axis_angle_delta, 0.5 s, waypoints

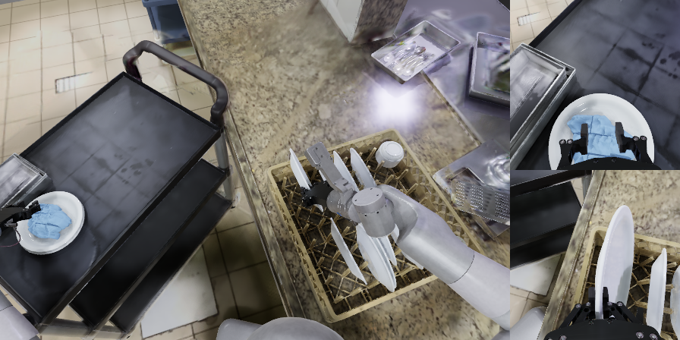R 490 6 259, 47 48 -74, 74 -67 4, 7. L 309 769 188, 72 15 -67, 21 -98 0, 34. Camera 92 61 1041, 48 10 -87, 21 -98 0

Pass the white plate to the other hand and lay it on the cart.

right position: 1.3 5.1 4.5; rotation: -0.32 -0.86 0.38 27.1; gripper: 0.0
left position: 0.0 0.0 0.0; rotation: 0.08 -0.47 -0.88 0.1; gripper: 3.4
